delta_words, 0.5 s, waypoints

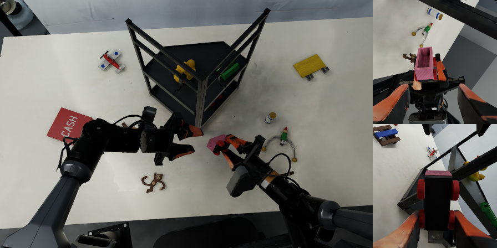R 110 710 173, -63 31 71, 29 -76 58, 38. L 12 648 170, 88 46 11, 34 -79 51, 55. Camera 874, -1 95 31, 100 1 0

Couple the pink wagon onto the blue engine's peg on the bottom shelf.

R right 2 up 15 away 2 tipaway 6 cw 1 tipleft 3 close 10 L near 1 tipaway 0 open 1
